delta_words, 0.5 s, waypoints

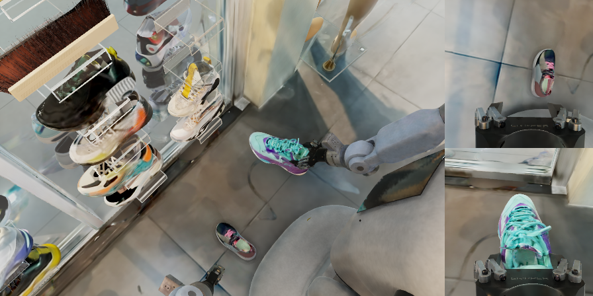R 279 1168 511, -47 79 38, 59 -4 81, 78. L -19 1087 60, 22 94 26, 46 -33 82, 75. Camera 1355, 0 91 42, 100 0 0

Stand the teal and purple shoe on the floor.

R right 17 down 21 near 3 cw 4 close 40 L tipaway 0 open 1
